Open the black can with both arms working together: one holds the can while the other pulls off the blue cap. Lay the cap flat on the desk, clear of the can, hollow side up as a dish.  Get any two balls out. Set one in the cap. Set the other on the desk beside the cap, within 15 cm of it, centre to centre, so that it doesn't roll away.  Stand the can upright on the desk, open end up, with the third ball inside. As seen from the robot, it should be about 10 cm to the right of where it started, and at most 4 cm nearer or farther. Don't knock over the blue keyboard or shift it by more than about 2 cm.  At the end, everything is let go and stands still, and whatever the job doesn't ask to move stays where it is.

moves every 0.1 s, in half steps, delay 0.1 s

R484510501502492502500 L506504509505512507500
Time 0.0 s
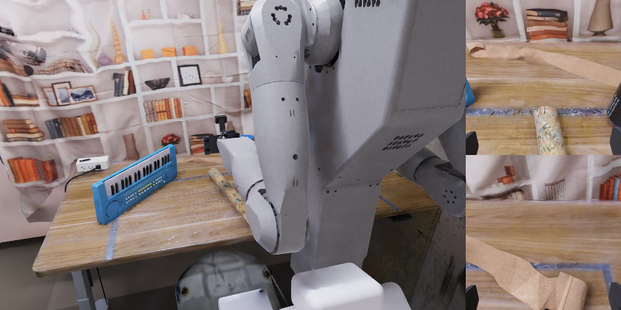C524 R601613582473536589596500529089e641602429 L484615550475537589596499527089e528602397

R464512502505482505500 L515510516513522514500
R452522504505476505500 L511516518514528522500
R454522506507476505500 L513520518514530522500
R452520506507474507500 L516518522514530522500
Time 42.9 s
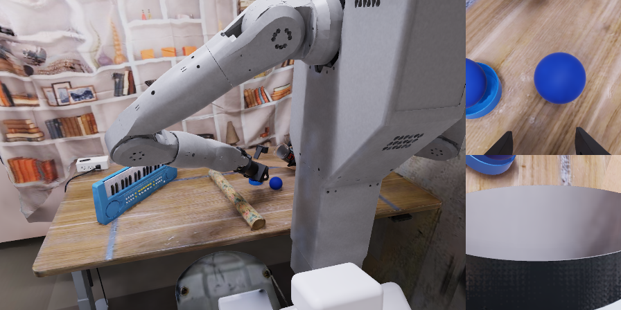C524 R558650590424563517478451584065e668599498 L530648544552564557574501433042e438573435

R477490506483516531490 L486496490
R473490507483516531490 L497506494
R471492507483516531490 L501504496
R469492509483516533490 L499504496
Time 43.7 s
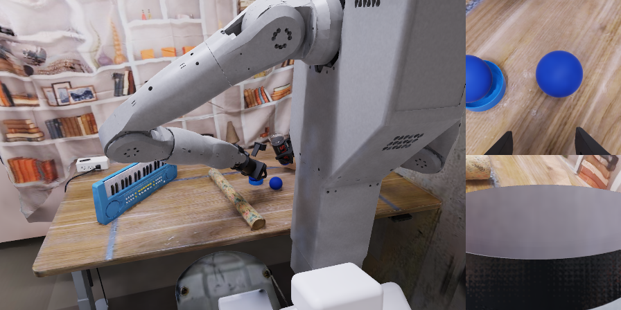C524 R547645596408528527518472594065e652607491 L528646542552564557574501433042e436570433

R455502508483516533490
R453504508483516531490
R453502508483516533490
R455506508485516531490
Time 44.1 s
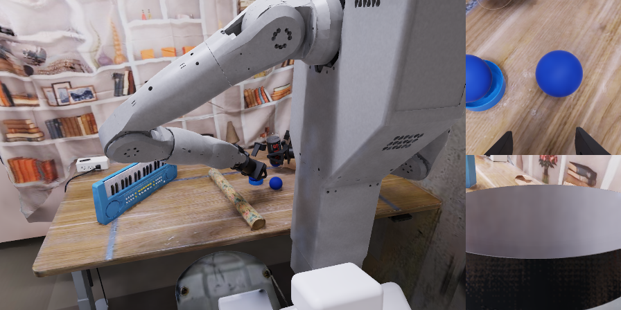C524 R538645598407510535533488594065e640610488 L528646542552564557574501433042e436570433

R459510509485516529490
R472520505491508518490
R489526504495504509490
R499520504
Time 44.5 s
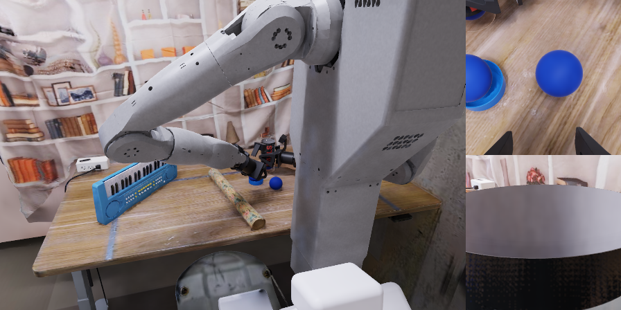C524 R532648599408501540540500592065e630611486 L528646542552564557574500433042e436570433

R505510505
R505506503500500500526
R504504501500500500526
R504502501500500500519
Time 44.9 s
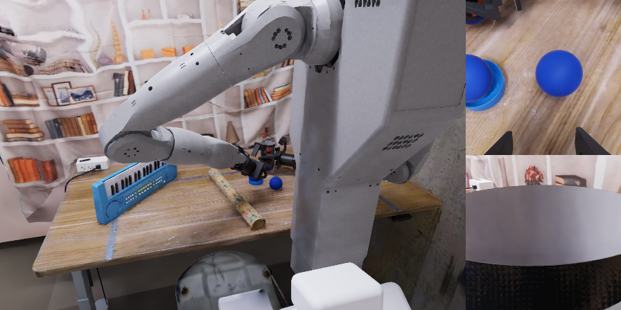C524 R532649599409500541541500591078e629611487 L528646542552564557574500433042e436570433

R504504499
R502504500
R502504500
hold
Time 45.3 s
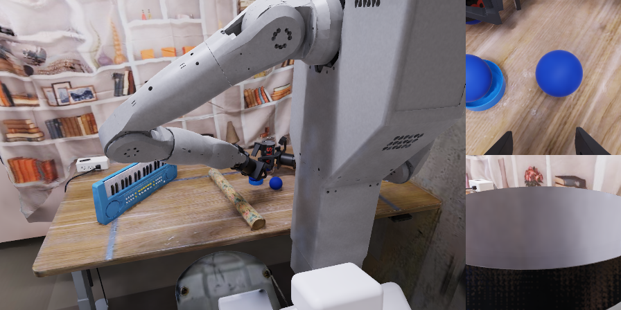C524 R532649600409500541541500591088e630611487 L528646542552564557574500433042e436570433

R524500488
R549500477
R570502470
R571506467
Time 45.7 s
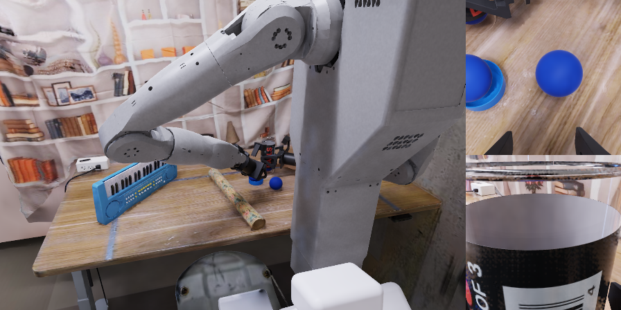C524 R537647598409499541541500591088e633611485 L528646542552564557574500433042e436570433

R560506469
R531504478
R524498486
R522490488
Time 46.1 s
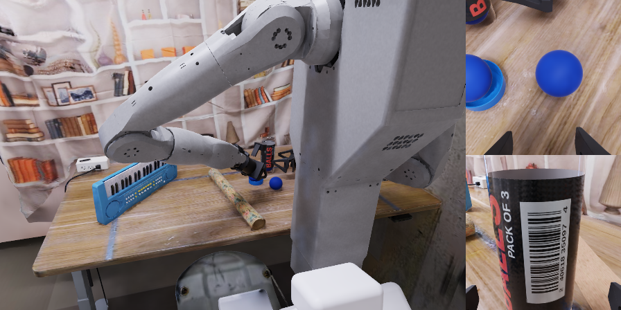C524 R548649593409501541541500591088e641611479 L528646542552564557574500433042e436570433

R524490486
R526500487
R521502490
R516500489
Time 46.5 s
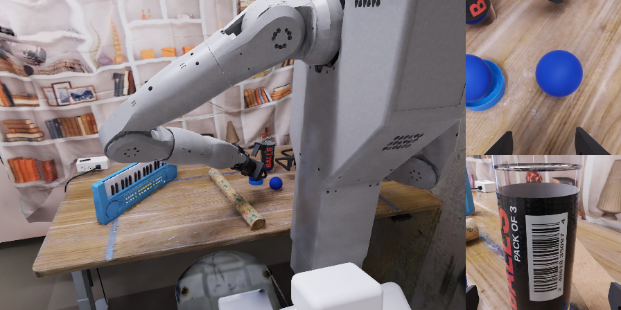C524 R552647591409500541541500591088e645610476 L528646542552564557574500433042e436570433

R513496492
R515498491
R515500491
R511500494
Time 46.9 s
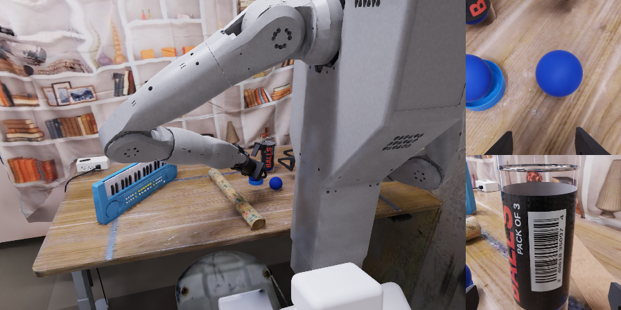C524 R554646590409500541541500591088e647610475 L528646542552564557574500433042e436570433

R506502497
hold
hold
hold
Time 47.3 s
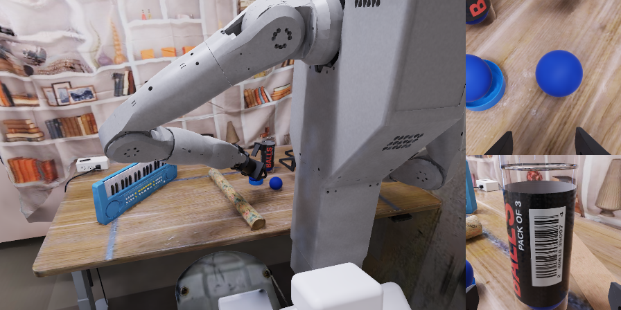C524 R555646590409500541541500591088e647610474 L528646542552564557574500433042e436570433

hold
hold
hold
hold
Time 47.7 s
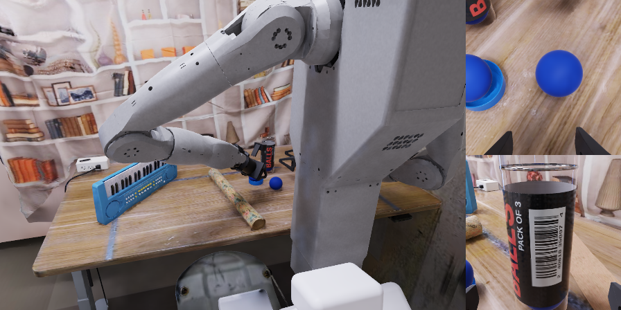C524 R555646590409500541541500591088e647610474 L528646542552564557574500433042e436570433

hold
hold
hold
hold
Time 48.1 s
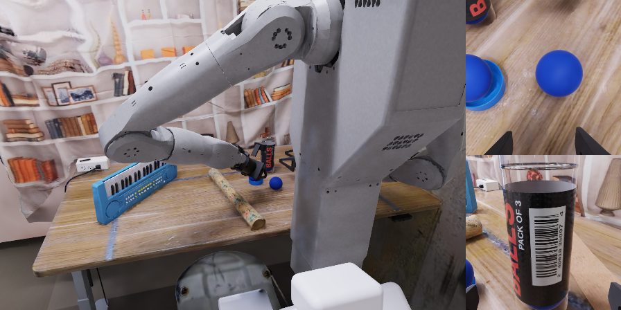C524 R555646590409500541541500591088e648610474 L528646542552564557574500433042e436570433

hold
hold
hold
hold
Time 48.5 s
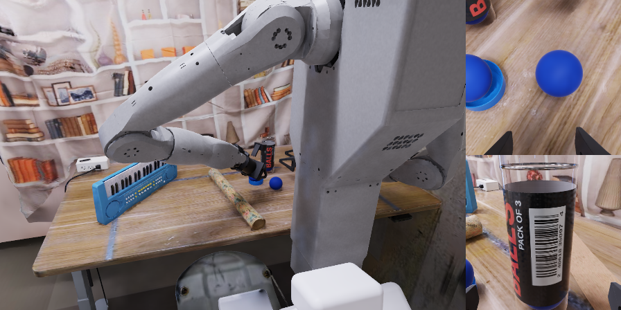C524 R555646590409500541541500591088e648610474 L528646542552564557574500433042e436570433

done
